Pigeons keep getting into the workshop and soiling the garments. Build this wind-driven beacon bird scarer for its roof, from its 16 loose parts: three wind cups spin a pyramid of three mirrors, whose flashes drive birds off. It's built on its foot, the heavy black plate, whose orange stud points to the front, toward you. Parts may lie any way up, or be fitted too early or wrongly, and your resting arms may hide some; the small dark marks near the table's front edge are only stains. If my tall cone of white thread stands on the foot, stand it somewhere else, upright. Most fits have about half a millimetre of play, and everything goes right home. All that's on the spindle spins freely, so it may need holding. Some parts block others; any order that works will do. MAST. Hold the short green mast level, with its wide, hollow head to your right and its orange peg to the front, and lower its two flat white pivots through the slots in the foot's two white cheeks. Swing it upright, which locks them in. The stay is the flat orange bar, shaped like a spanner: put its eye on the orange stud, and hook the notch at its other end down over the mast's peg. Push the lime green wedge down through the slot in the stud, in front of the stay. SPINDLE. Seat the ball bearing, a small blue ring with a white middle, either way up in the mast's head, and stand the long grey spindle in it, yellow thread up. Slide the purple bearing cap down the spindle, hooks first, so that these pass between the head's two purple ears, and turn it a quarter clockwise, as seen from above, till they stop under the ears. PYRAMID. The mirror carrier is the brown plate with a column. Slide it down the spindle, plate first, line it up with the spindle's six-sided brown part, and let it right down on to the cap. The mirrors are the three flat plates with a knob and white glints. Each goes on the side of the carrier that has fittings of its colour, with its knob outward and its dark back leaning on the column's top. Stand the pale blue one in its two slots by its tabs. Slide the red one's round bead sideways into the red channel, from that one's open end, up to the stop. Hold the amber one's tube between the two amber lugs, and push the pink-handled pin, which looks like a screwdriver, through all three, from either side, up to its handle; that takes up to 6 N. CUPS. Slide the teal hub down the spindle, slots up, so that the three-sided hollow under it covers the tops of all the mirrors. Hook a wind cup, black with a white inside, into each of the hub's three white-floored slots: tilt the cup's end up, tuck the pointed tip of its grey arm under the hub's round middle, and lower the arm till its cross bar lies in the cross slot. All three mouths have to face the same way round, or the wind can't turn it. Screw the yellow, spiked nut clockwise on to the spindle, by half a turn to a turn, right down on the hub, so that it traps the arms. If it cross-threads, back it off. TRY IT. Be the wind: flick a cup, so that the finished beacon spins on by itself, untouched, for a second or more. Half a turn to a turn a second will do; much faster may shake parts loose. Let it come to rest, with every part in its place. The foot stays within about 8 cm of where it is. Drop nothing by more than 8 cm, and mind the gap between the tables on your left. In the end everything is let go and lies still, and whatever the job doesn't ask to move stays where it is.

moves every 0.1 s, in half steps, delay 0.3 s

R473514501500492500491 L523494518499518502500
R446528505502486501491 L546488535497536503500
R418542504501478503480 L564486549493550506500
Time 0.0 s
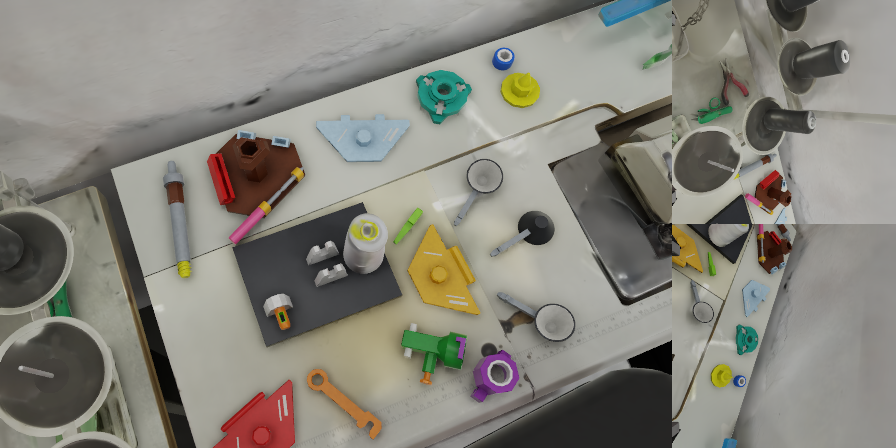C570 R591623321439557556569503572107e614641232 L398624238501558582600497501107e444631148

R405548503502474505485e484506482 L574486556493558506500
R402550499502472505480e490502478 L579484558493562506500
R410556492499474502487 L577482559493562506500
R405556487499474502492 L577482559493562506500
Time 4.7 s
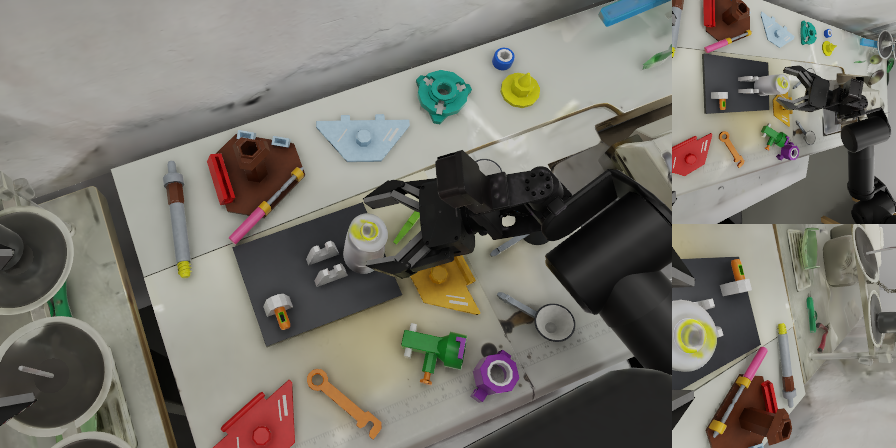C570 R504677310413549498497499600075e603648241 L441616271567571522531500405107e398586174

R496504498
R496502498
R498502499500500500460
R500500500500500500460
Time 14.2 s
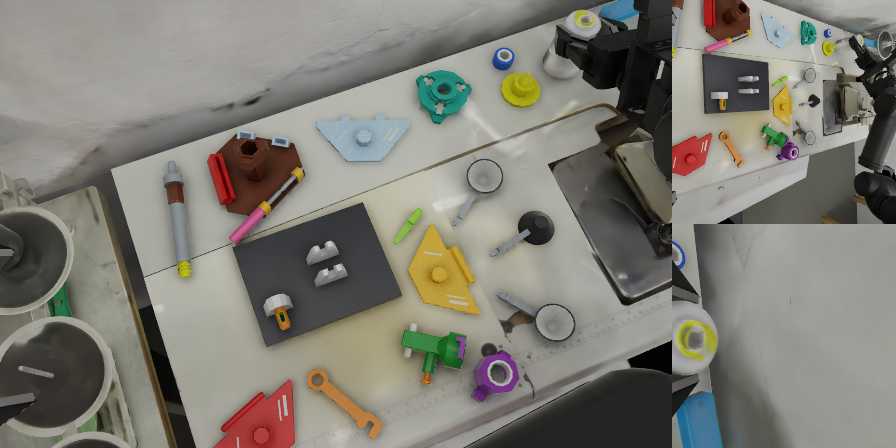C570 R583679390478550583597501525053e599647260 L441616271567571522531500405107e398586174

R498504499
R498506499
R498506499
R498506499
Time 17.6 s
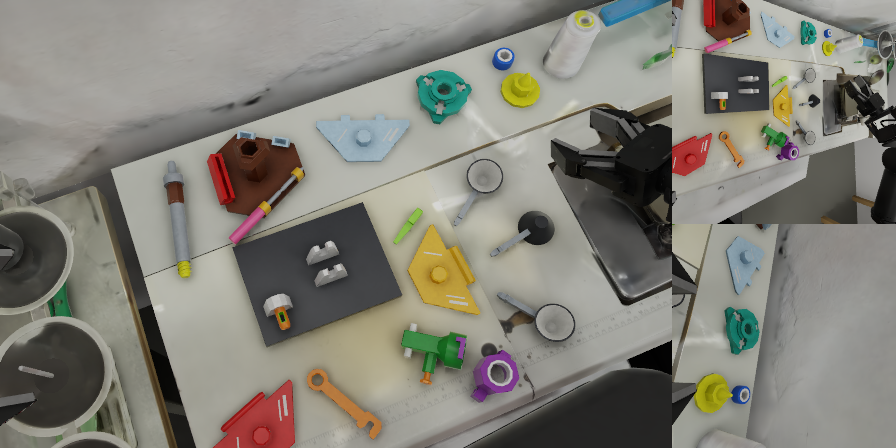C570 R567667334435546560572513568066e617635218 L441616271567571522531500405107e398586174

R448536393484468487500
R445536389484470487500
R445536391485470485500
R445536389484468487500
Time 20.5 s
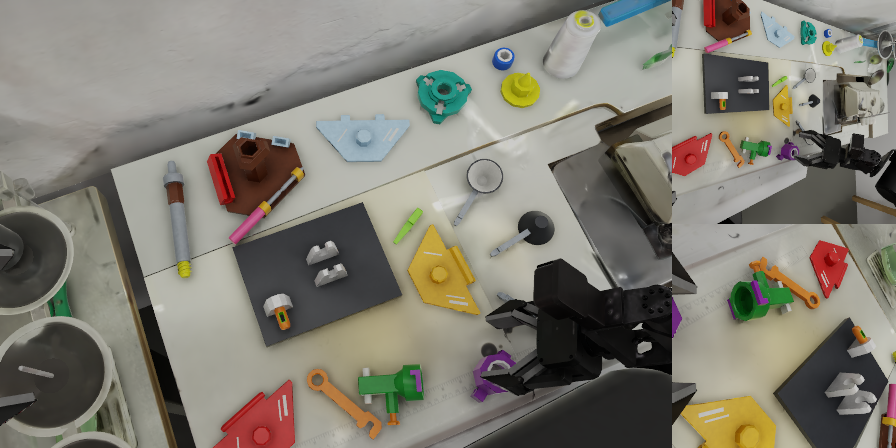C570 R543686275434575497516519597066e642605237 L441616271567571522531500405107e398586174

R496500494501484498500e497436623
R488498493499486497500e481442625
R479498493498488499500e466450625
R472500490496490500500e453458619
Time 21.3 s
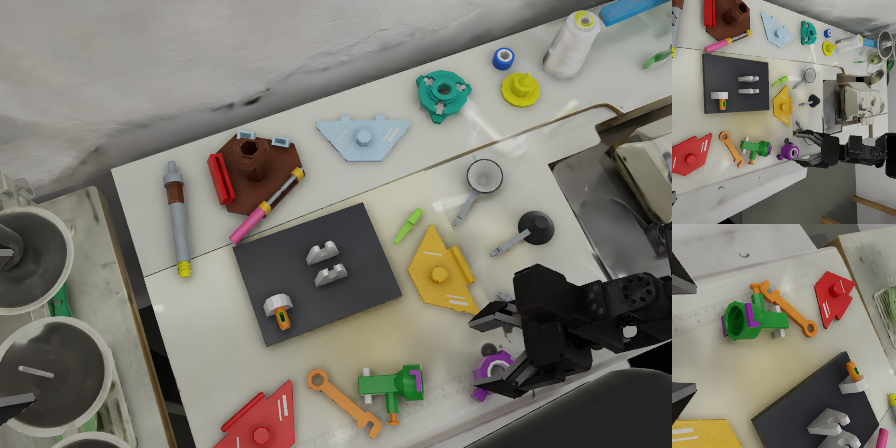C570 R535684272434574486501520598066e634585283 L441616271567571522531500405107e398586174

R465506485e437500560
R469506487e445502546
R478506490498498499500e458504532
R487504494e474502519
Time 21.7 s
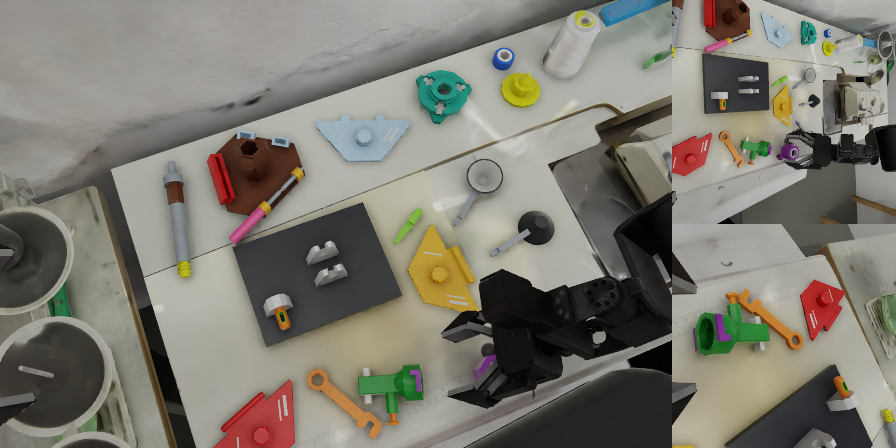C570 R527685269434573483500523597066e622583297 L441616271567571522531500405107e398586174

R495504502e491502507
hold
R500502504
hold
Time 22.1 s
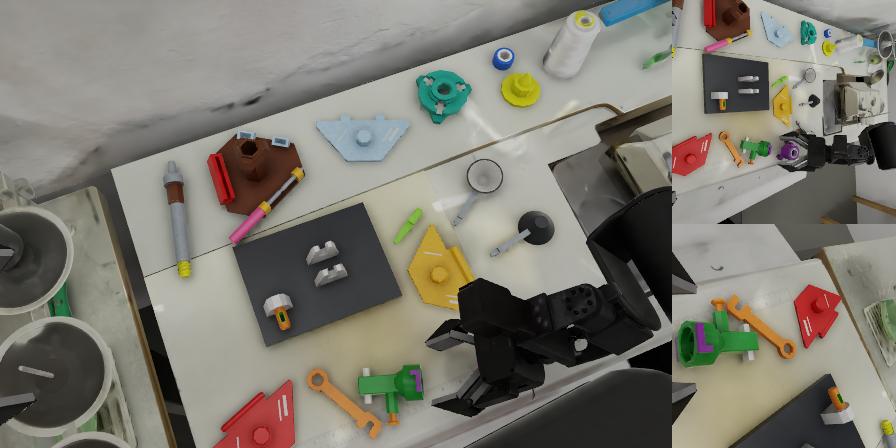C570 R525685267435573482499523597066e617583302 L441616271567571522531500405107e398586174

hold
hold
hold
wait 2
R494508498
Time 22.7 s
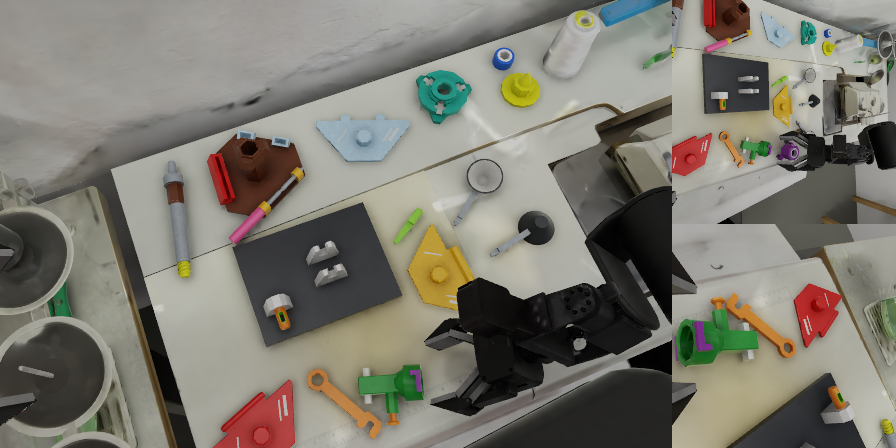C570 R525686268435573482499523597066e616584303 L441616271567571522531500405107e398586174

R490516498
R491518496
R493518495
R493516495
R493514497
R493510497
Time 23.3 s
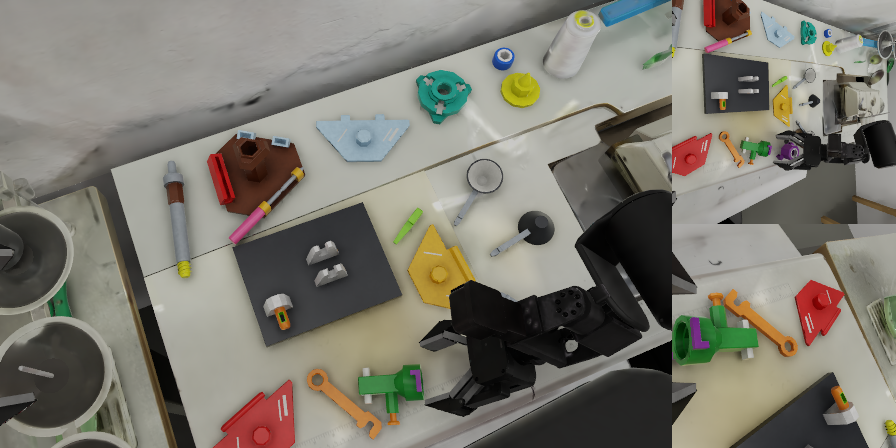C570 R523689268435574482499523597066e613586304 L441616271567571522531500405107e398586174

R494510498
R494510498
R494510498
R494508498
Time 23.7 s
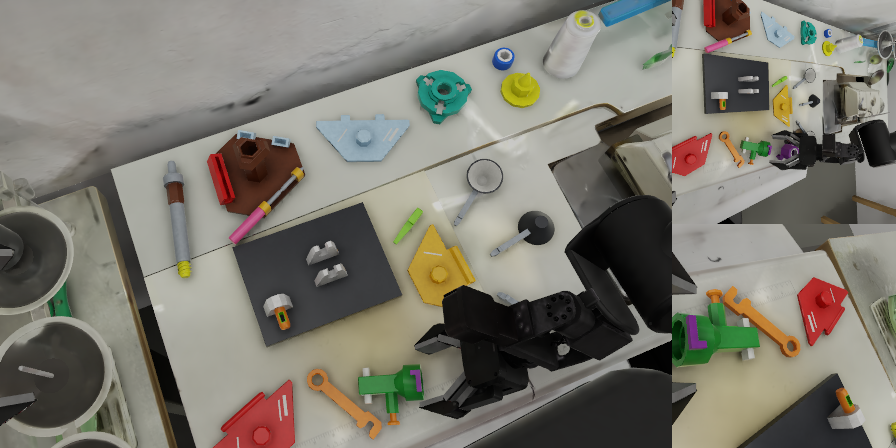C570 R522691267435573482499523597066e611588305 L441616271567571522531500405107e398586174

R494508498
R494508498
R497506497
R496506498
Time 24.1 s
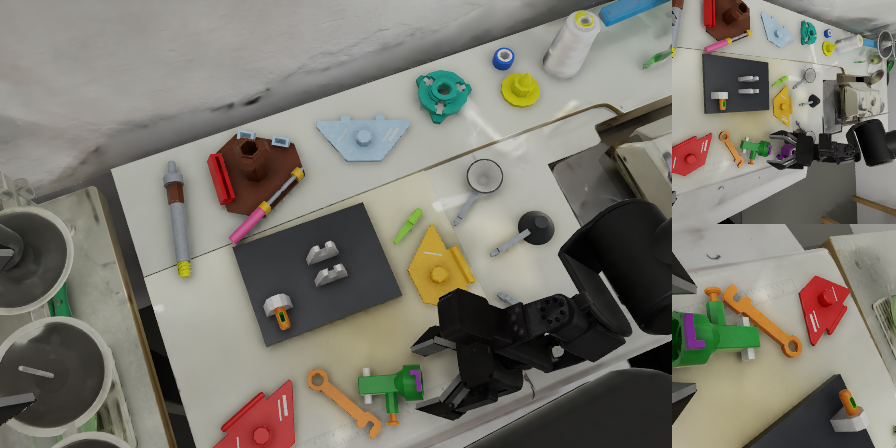C570 R521693267435574482499523597066e609590306 L441616271567571522531500405107e398586174

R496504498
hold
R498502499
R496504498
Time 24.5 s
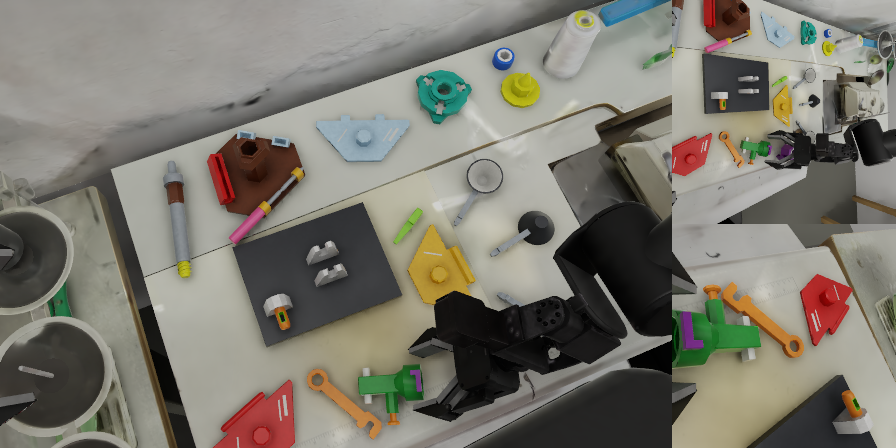C570 R521694267435574482499523597066e608591306 L441616271567571522531500405107e398586174

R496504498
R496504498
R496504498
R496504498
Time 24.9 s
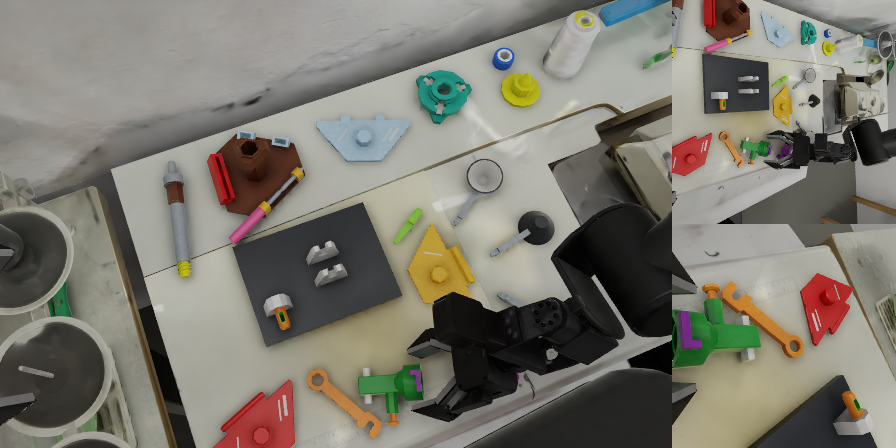C570 R520695266435574482499523597066e608592307 L441616271567571522531500405107e398586174

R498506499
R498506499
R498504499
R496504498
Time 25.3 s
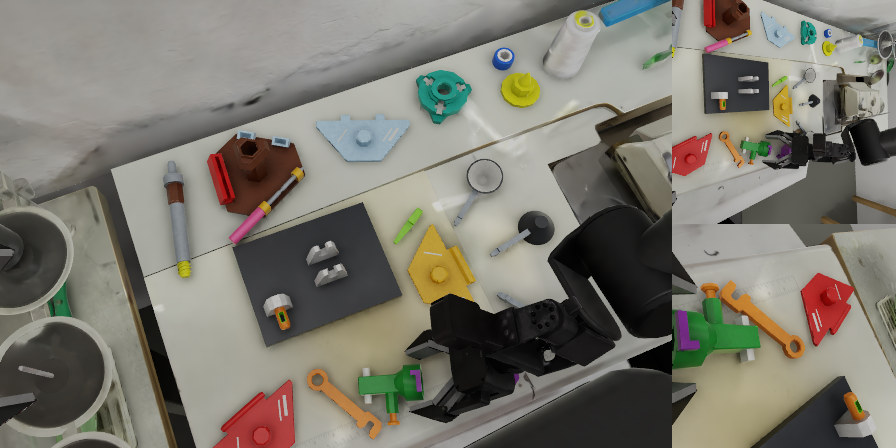C570 R520696266435573482499523597066e607592307 L441616271567571522531500405107e398586174

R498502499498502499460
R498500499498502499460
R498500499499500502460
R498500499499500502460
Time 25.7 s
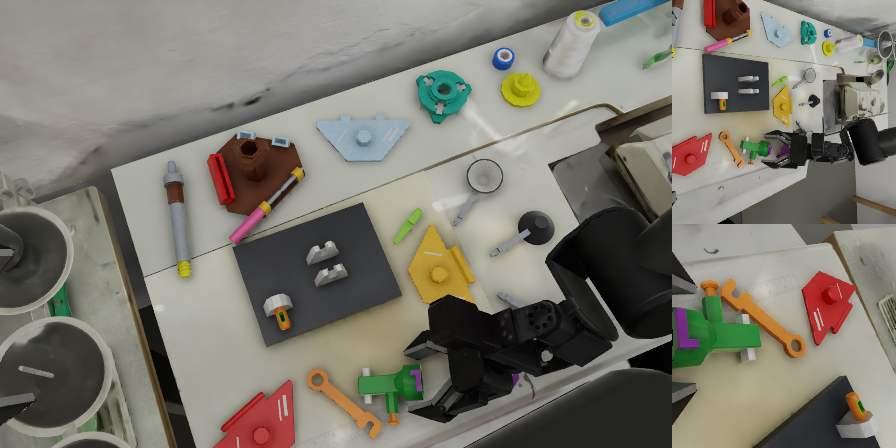C570 R520696266435574482500524597050e606593307 L441616271567571522531500405107e398586174

R500500500500500500460
R500500500500500500460
hold
hold
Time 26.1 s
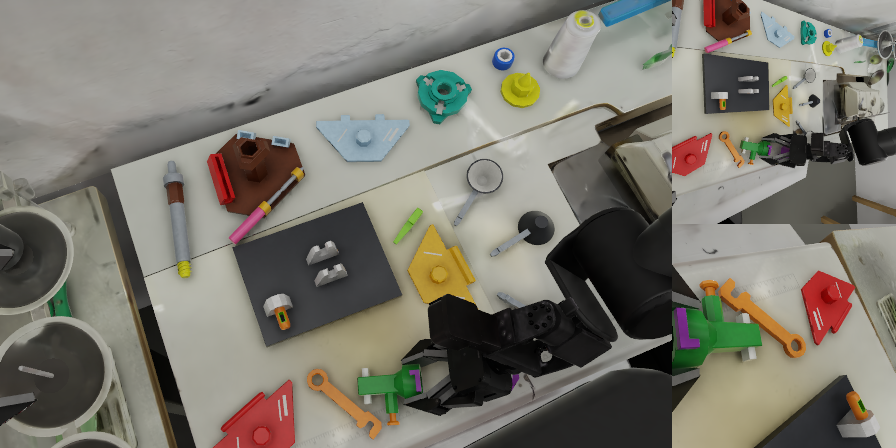C570 R519696266434573482500524597045e607592307 L441616271567571522531500405107e398586174

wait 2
R500478500
R500458500
R494444508499498502490
R493438517
R481450555500490509490
R470464585500482515490
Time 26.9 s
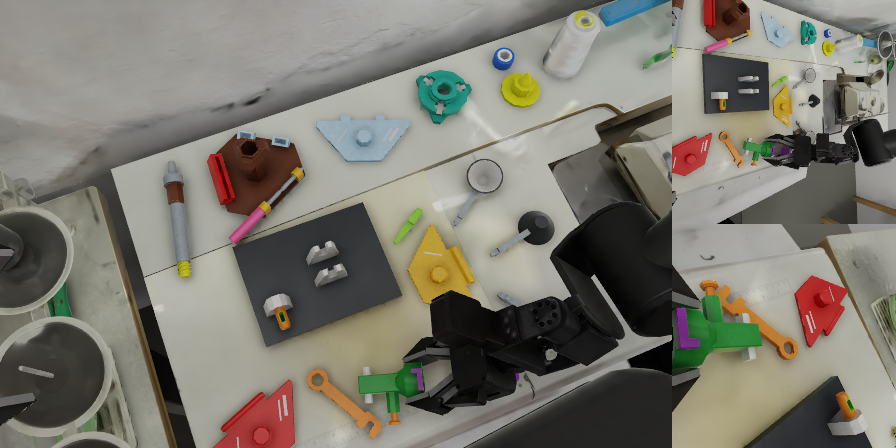C570 R519688267435573481499525597045e609588306 L441616271567571522531500405107e398586174

R467480617503482514490
R465484616501482513490
R463494617502482516490
R463502615502480516490
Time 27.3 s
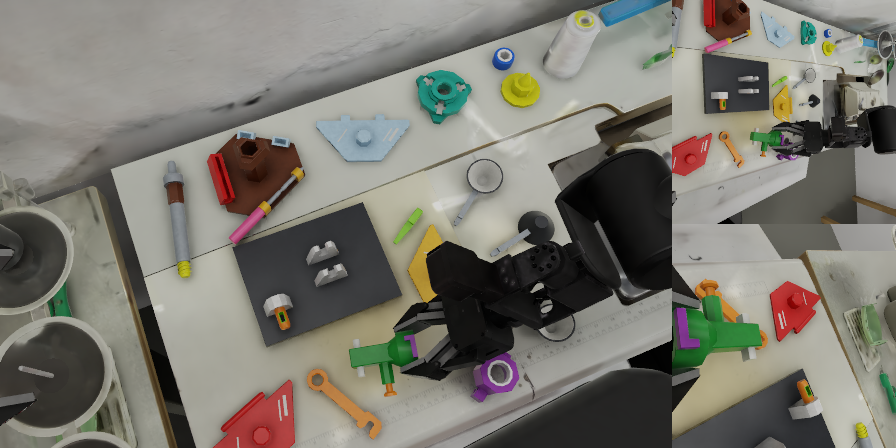C570 R514682282431566470484527595045e608582307 L441616271567571522531500405107e398586174

R472510595500484511490
R476512581500488509490
R483510554499490506490
R489508536500494504490
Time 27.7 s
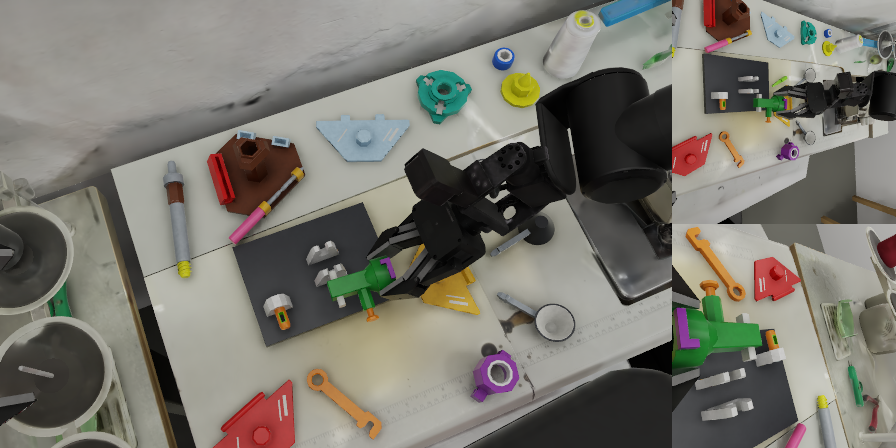C570 R507681303430559460469525592045e601584311 L441616271567571522531500405107e398586174

R494504515
R498502506
hold
hold
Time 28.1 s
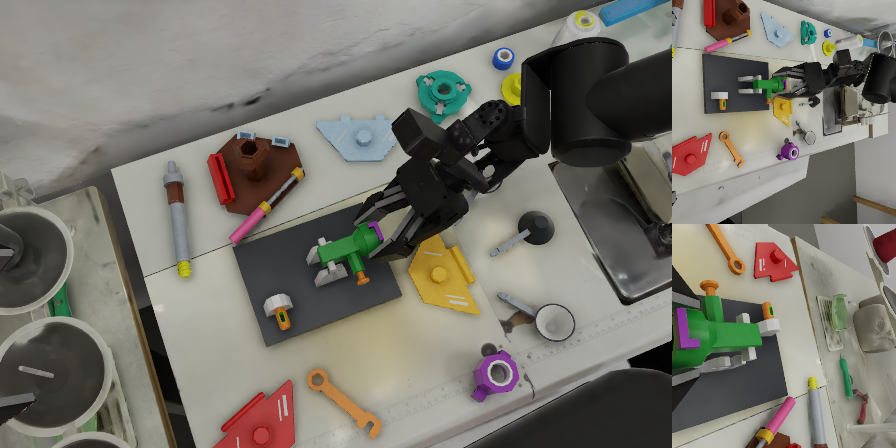C570 R506682309430557458465524591045e597587312 L441616271567571522531500405107e398586174

hold
R498500499
R498504499
R500506500
R501506498
R501504498
R500504500
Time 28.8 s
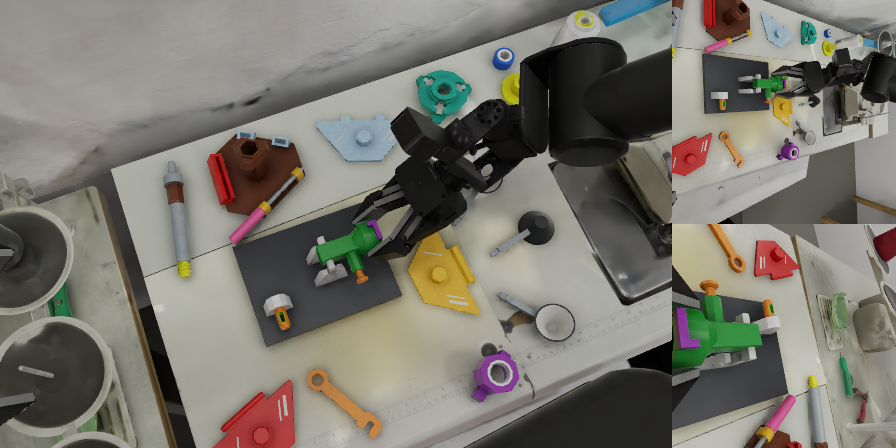C570 R506683309430557458465524590045e596587312 L441616271567571522531500405107e398586174

R502506501
R502506501
R501506498
R501506498
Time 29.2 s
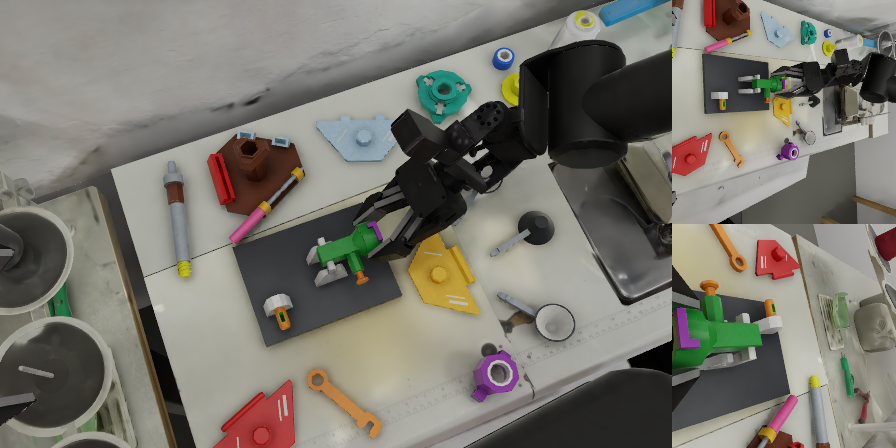C570 R506684309430557458465524591045e596588312 L441616271567571522531500405107e398586174

R500504500
R500504500
R500504500
R500506500
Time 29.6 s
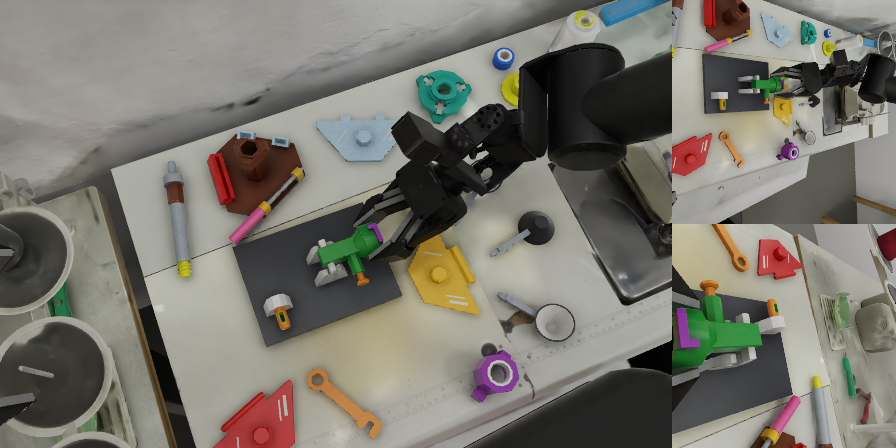C570 R506685309430557457465524590045e596589312 L441616271567571522531500405107e398586174

R499506502
R500506500
R500506500
R500504500
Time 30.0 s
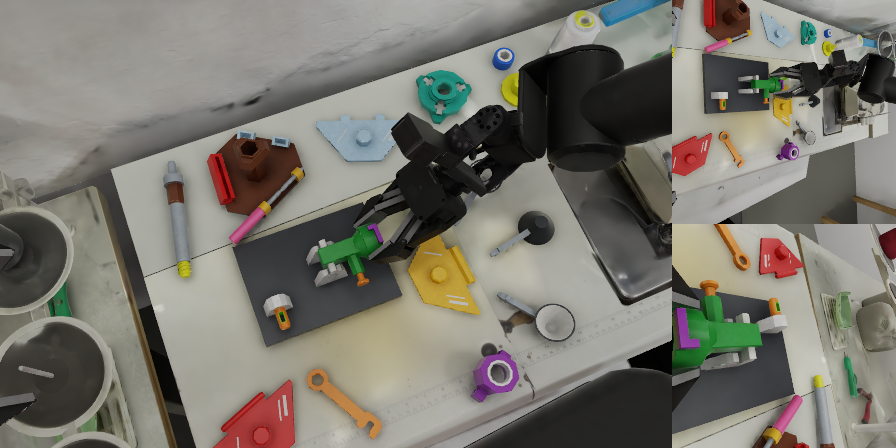C570 R506686309430557458465524590045e595589312 L441616271567571522531500405107e398586174

R500504500
R500504500
R500506500
R500506500
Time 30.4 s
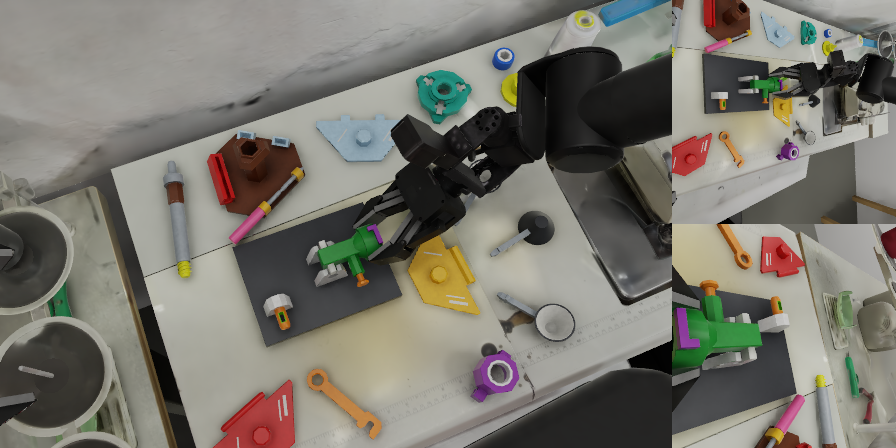C570 R506687309430557458465524590045e595590312 L441616271567571522531500405107e398586174

R500506500
R500506500
hold
R500504500
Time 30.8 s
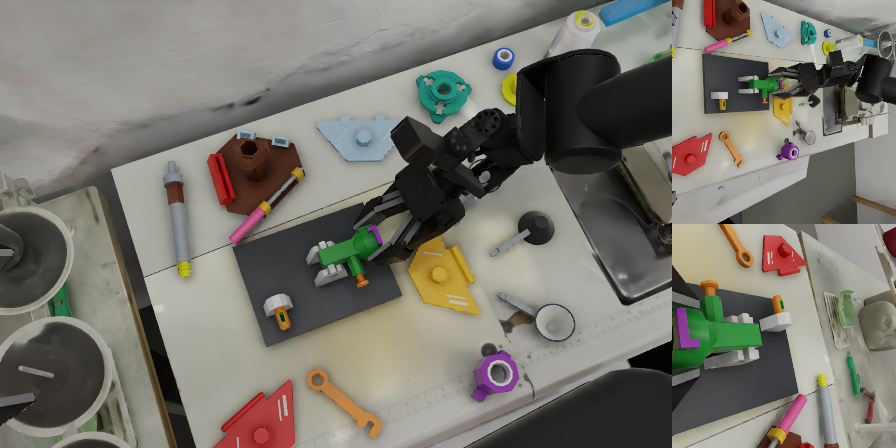C570 R506688309430557458465524590045e594591312 L441616271567571522531500405107e398586174

R498504499
R500506500
R500506500
R500506500
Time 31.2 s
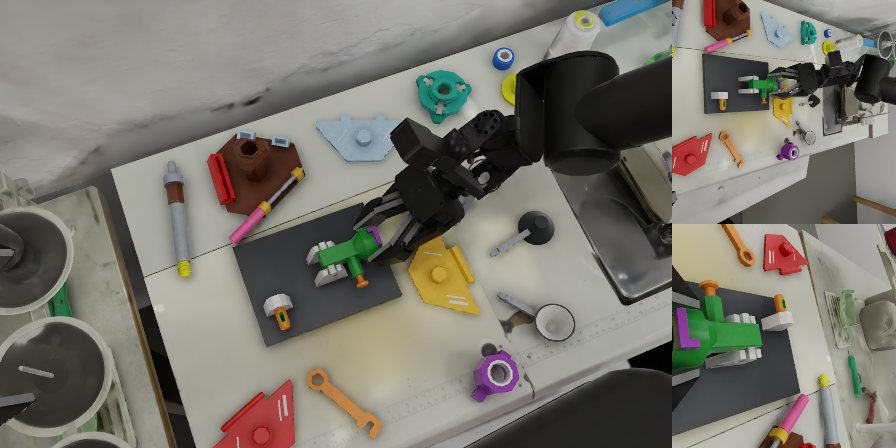C570 R506688309430557458465524590045e594591312 L441616271567571522531500405107e398586174

R500504500
hold
R500504500
R498504499
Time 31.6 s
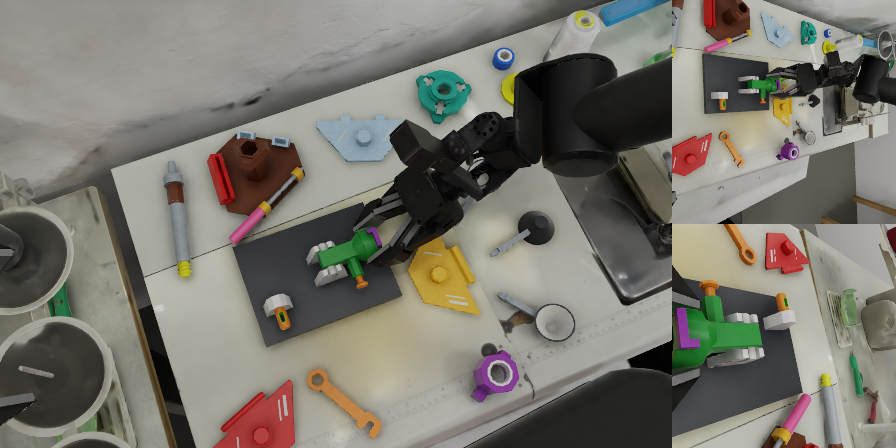C570 R506689309430557458465524591045e594592312 L441616271567571522531500405107e398586174

R500506500
R500506500
R500506500
R500504500
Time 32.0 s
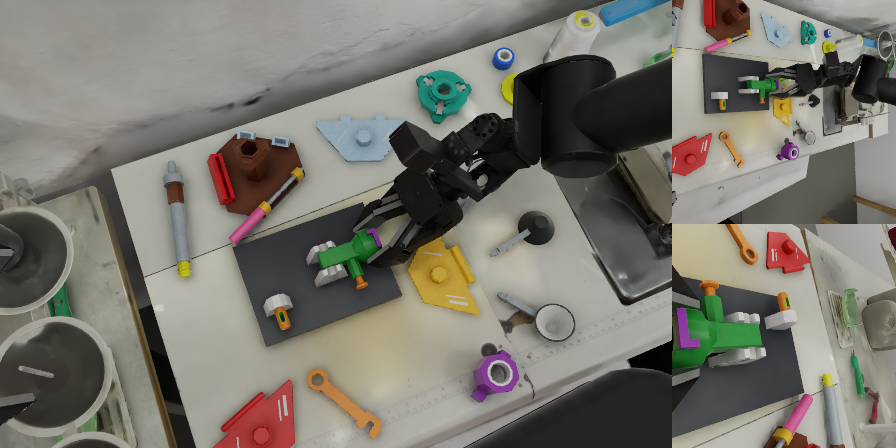C570 R506690309430557458465524590045e593593312 L441616271567571522531500405107e398586174

hold
hold
hold
hold
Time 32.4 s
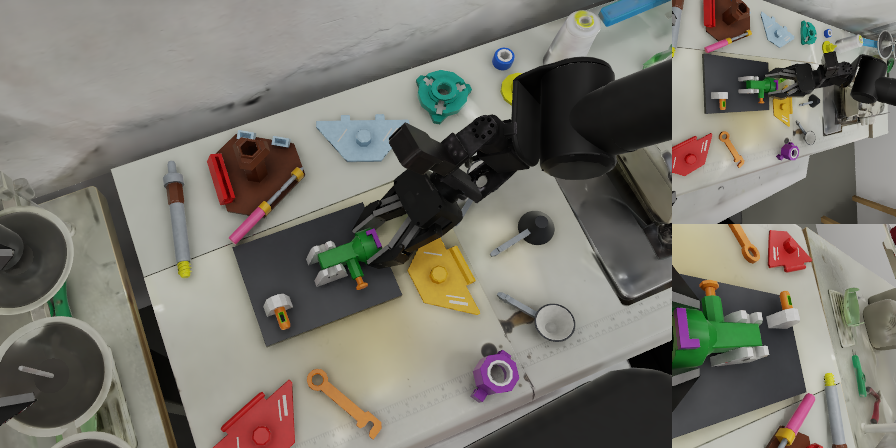C570 R506691309430557458465524591045e593591313 L441616271567571522531500405107e398586174

hold
R500494500506502485490
R500488500511502470490
R497476501515500465490
R497476501515500465490
R496476500514500467490
R494476499514500467490
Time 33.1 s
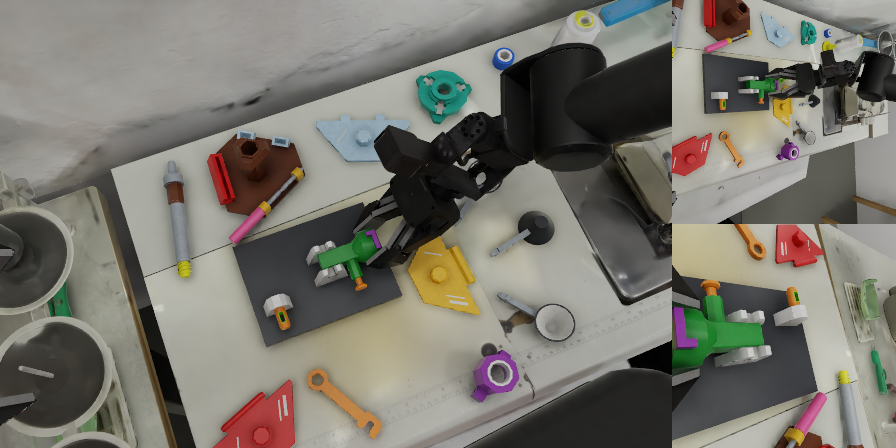C570 R506689309443573463471524593046e589583314 L441616271567571522531500405107e398586174

R492476499515500465490
R490476498517498466490
R488476497516498468490
R488478497514500467490
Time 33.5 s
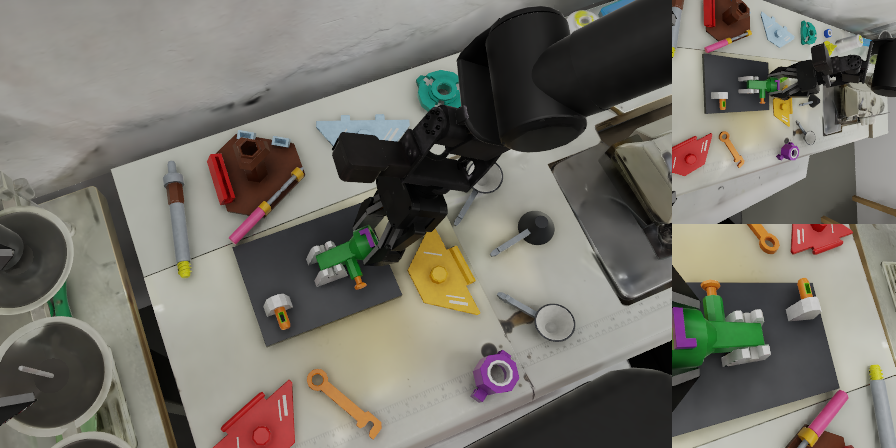C570 R506686309461587470477522595046e581572315 L441616271567571522531500405107e398586174

R486478496514500467490
R485480495514498467490
R483480495514498467490
R483482495514500467490
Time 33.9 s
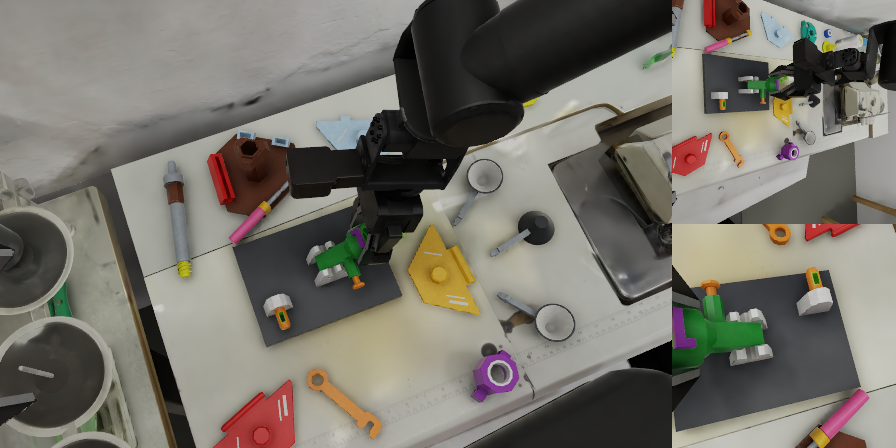C570 R504682308487597481483517597046e562562313 L441616271567571522531500405107e398586174

R481484494512500472490e434514482
R479486493511500479490e453526488
R483494495505502489490
R483494495503500499490
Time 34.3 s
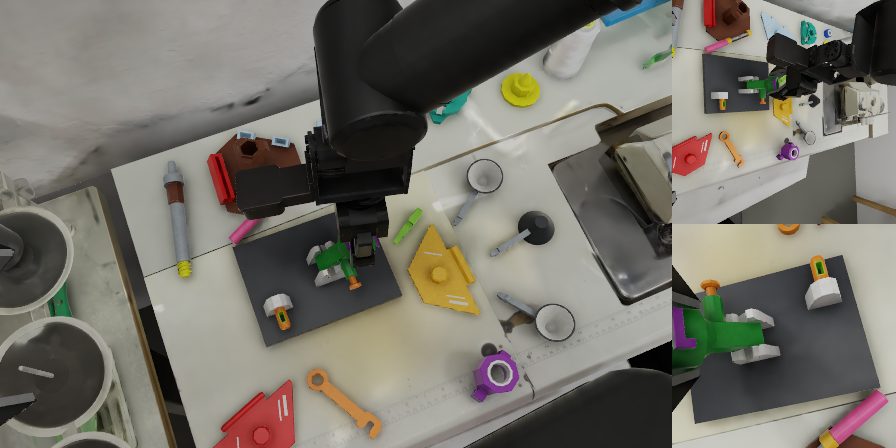C570 R502679307510599491486510599046e547561310 L441616271567571522531500405107e398586174

R481494494503502503490e508520508
R479494493e510526511
R477494492502502505490
R475494493504502506490
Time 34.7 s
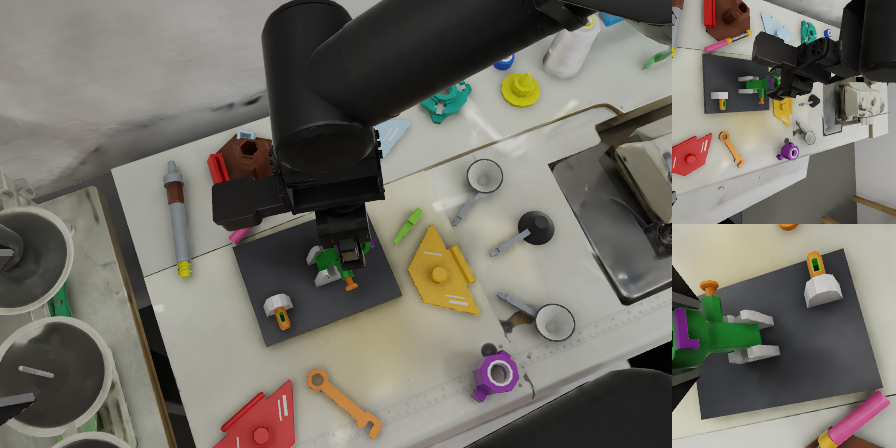C570 R501678307514599494487507599045e544564309 L441616271567571522531500405107e398586174

R475494492504502506490e505520504
R477496492e506526507
R482498492500502504490
R483498493503502503490
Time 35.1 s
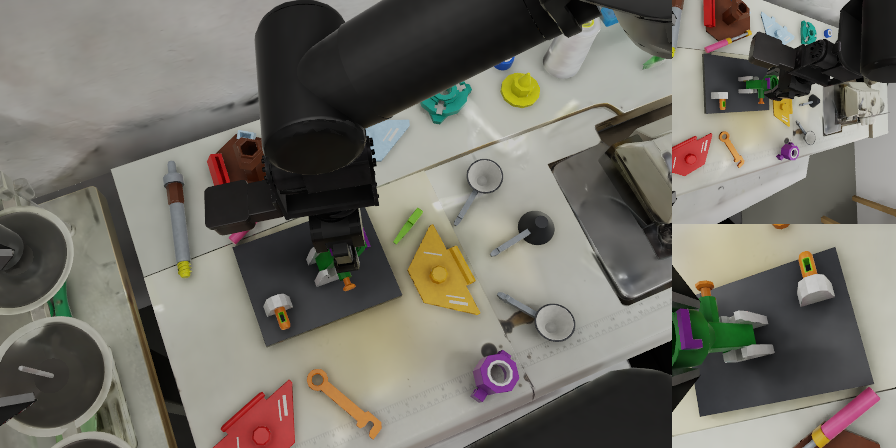C570 R498677306513599497488504599045e545567310 L441616271567571522531500405107e398586174

R485498494
R485498495503500503490e505522504
R485498494e508526506
R487500494
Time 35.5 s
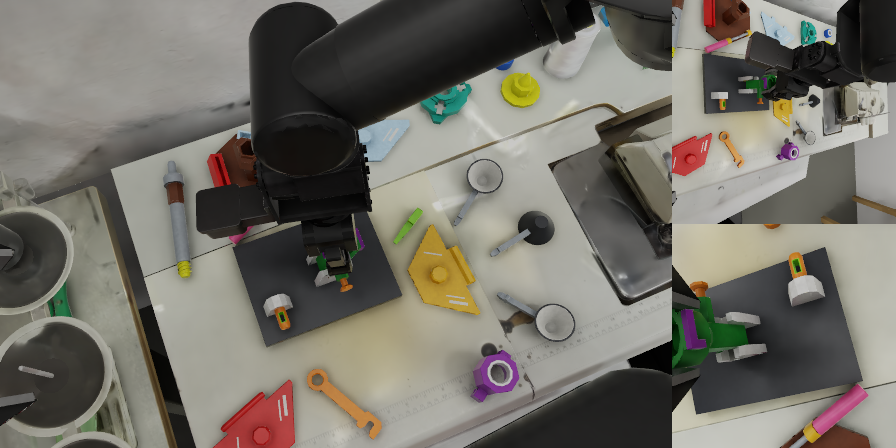C570 R497677305512599500489502599045e545570311 L441616271567571522531500405107e398586174

R489500495501502503490
R489500495
R487500494501500503490
R487500494e503516503
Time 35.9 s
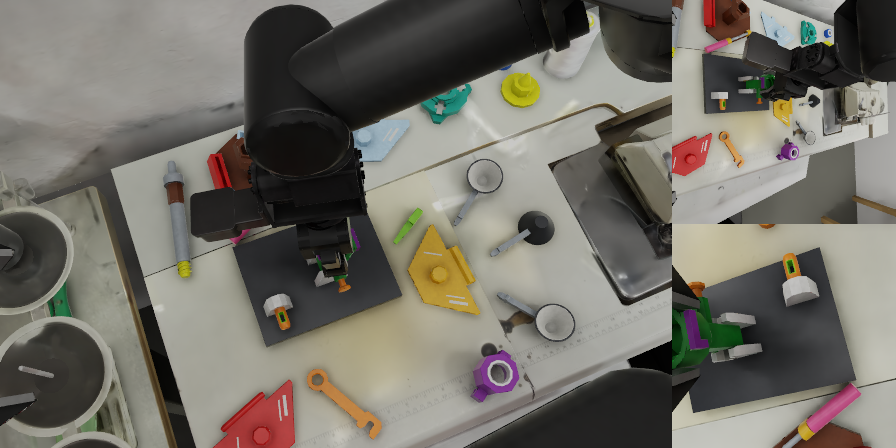C570 R496677305512599501489500599045e545572311 L441616271567571522531500405107e398586174

R487500494503500503490e505518504
R487500494
R489500495
R489500495501500503490
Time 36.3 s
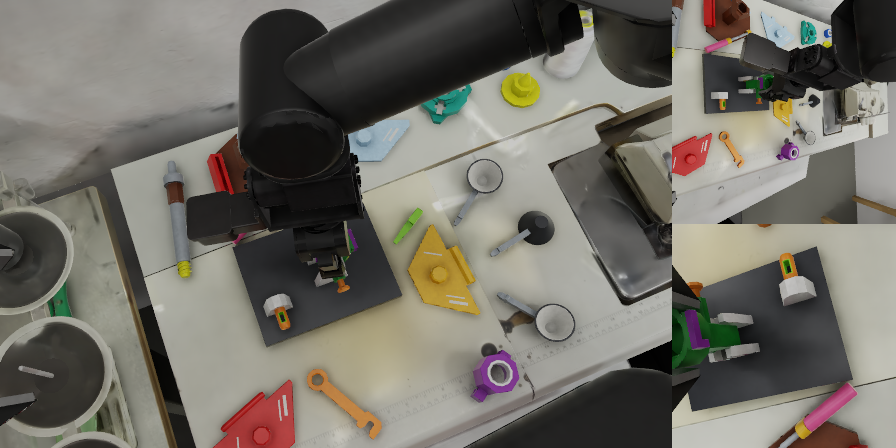C570 R494677305511599503489498599045e545573311 L441616271567571522531500405107e398586174

R489500495
R491500496503500503490
R491500496
R493500497
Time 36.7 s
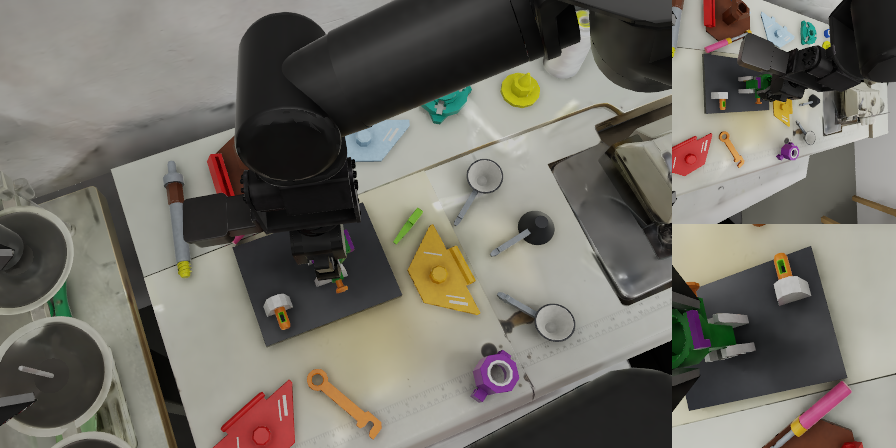C570 R494677305511599504489498599045e545574311 L441616271567571522531500405107e398586174

R494500498
R494500498
R494500498
R494500498
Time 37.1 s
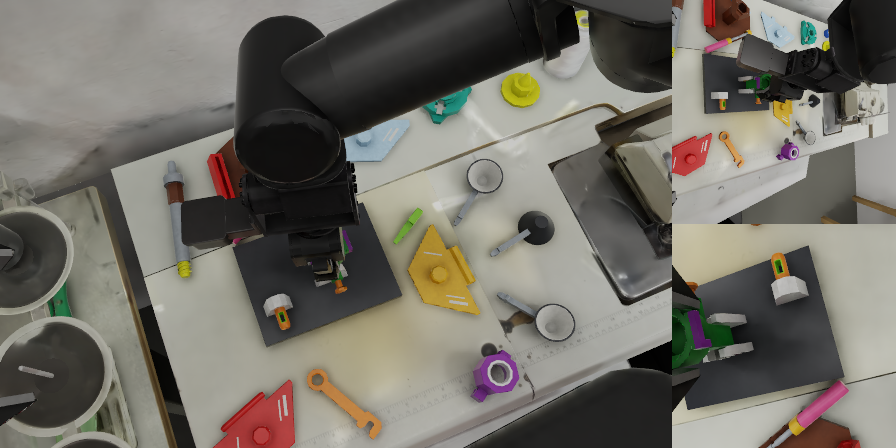C570 R493677304510599505489497599045e545574311 L441616271567571522531500405107e398586174

R494500498
R494500498
R494500498499500502514
R494500498499500502514
R497500497500500500512
hold
R504500502
R505500504
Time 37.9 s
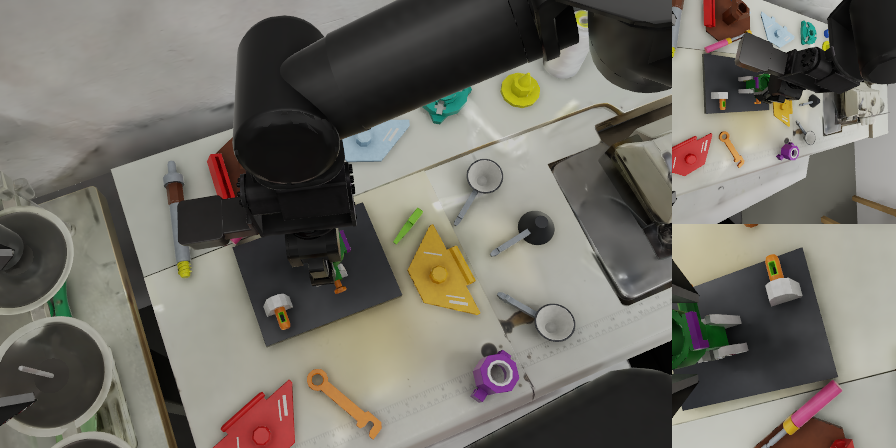C570 R492677304509600504489497599057e545574311 L441616271567571522531500405107e398586174

R503500503
R500480500
R498460499
R494440499
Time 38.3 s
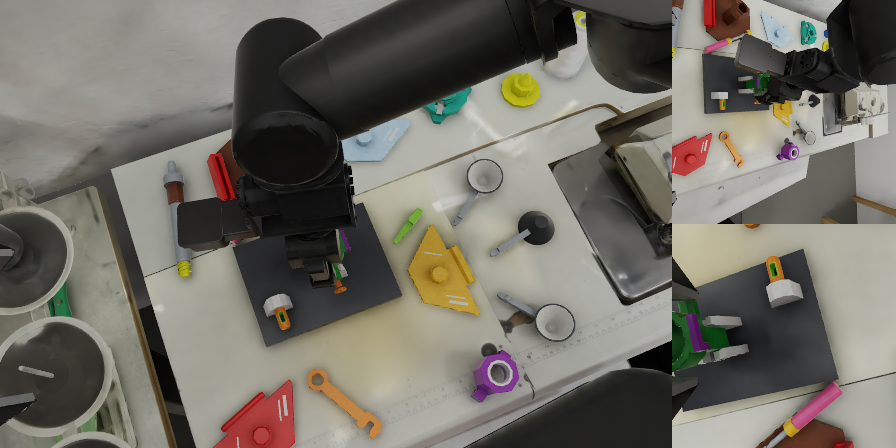C570 R492677304509599504489497599058e545573311 L441616271567571522531500405107e398586174

R495434496499502502500
R529458473500516500495
R564484452499528497495
R587504440496532494491
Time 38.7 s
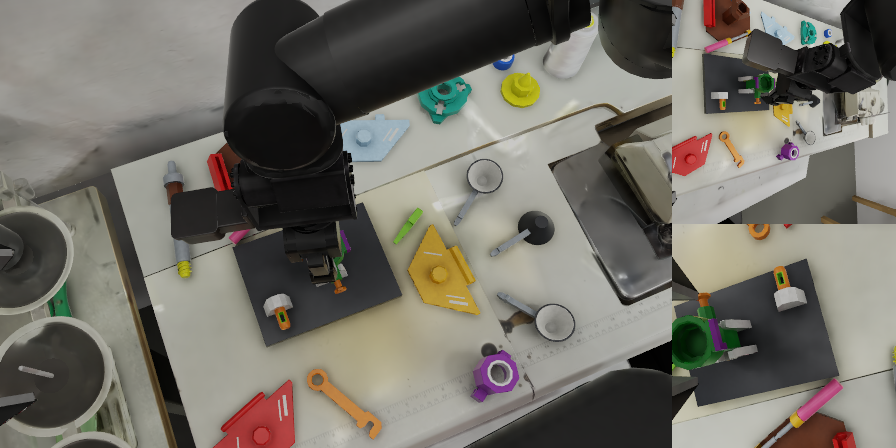C570 R493666302510599503493498600057e548568311 L441616271567571522531500405107e398586174

R584508436496534494493
R567520431497534492492
R548530425497534492495
R523542416496532494500
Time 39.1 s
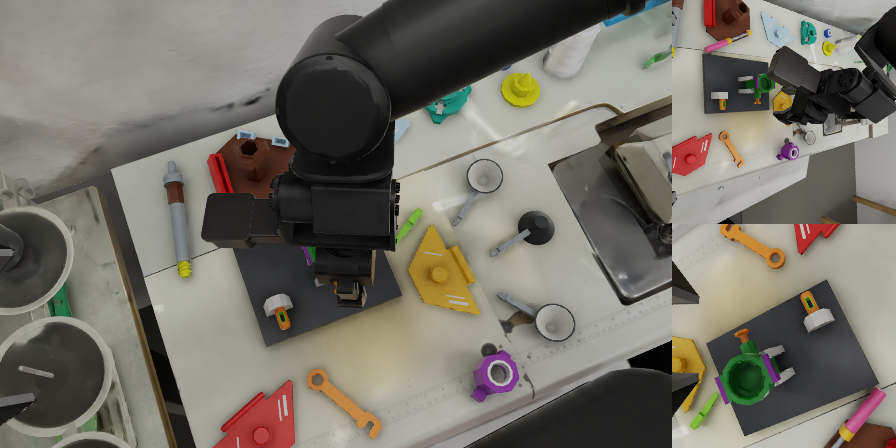C570 R507666289513599498518500598048e556564313 L441616271567571522531500405107e398586174

R507554409494534493500e492564508
R492560403494534493500e481586505
R483564397492534494500
R482554410493528497500
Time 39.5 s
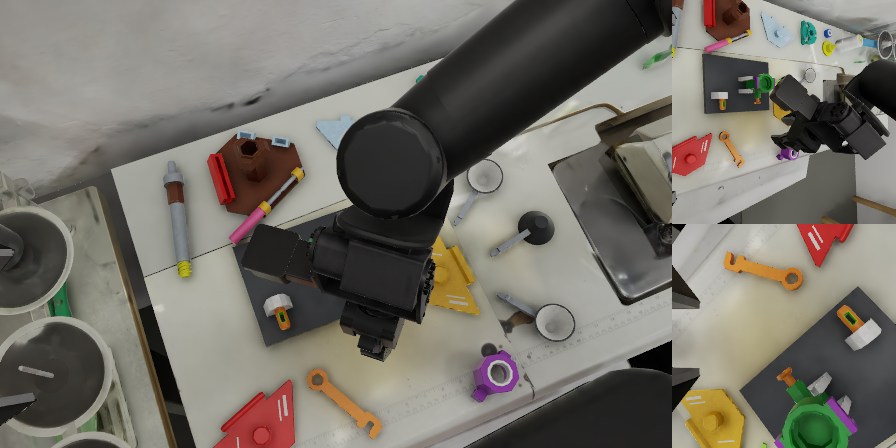C570 R511673276516599494540499592045e558569314 L441616271567571522531500405107e398586174

R486544426495522496500
R493530447495516496500e506580492
R497520462496510498500e520578493
R494510478496508500500
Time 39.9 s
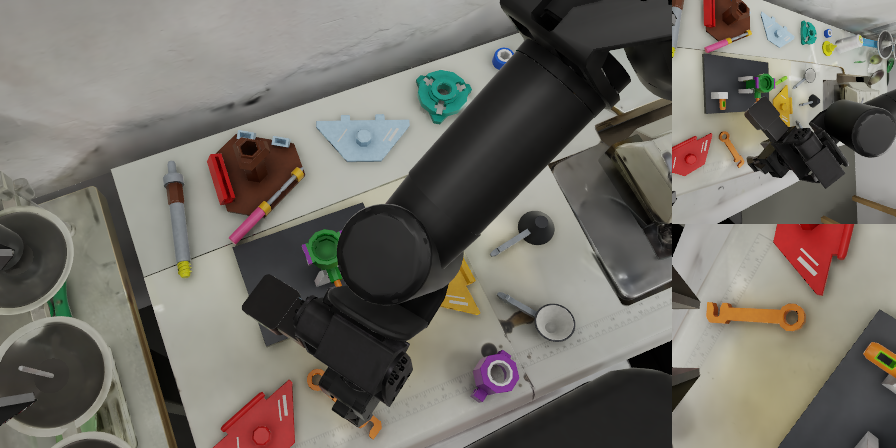C570 R507685260516598487560501580045e554584314 L441616271567571522531500405107e398586174

R496502489
hold
hold
hold
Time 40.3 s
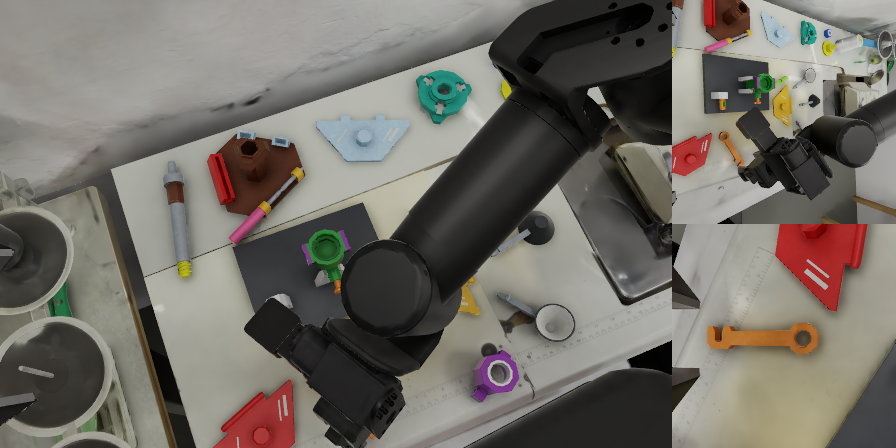C570 R506687255517597485563501578045e555594313 L441616271567571522531500405107e398586174

R501508498
R501518498
R503522497
R503520497e518540495
R503518497e520544493
R503518493
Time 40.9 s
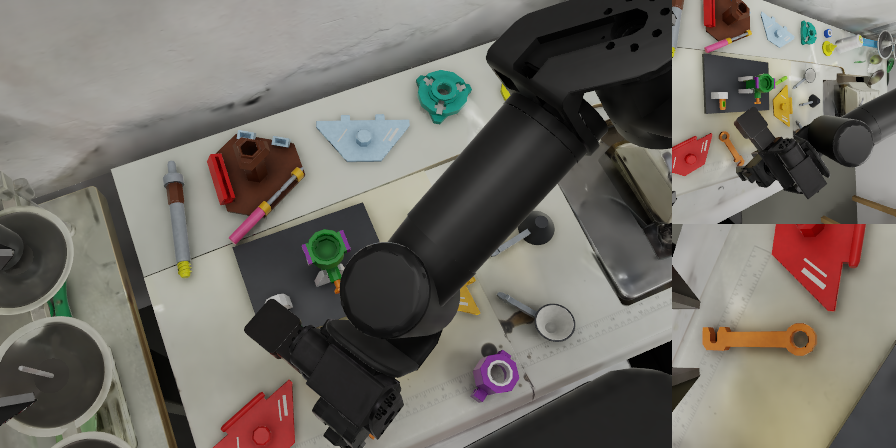C570 R506690255516597485563501578045e555596312 L441616271567571522531500405107e398586174

R502512496
R501510498
R503512499
R503512497e509520495
